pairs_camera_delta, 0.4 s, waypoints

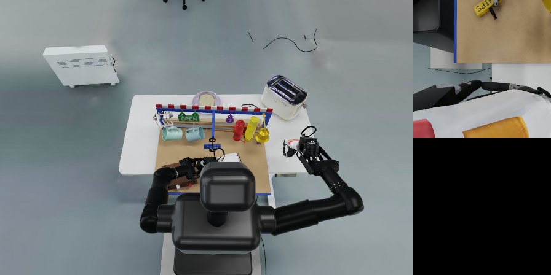R 409 90 1208, -38 64 67, 0 -73 69, 0, tips -43 129 184, -50 160 196, -51 123 149, -71 125 142, -93 128 136. L 171 199 1365, 34 73 60, 86 -50 12, 37, tips -1 132 172, 4 193 184, 17 140 131, 32 150 122, 53 158 115. Camera 1299, 0 -51 -86

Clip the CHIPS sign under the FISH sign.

R: position x=+0 y=+0 z=+0 rotation rx=-0.1 ry=+0.0 rz=+0.0 thumb thumb_x=+0 thumb_y=+0 thumb_z=+0 | L: position x=+0 y=-16 z=-28 rotation rx=+0.0 ry=+0.0 rz=+0.0 grip=-37 little little_x=+0 little_y=+0 little_z=+0
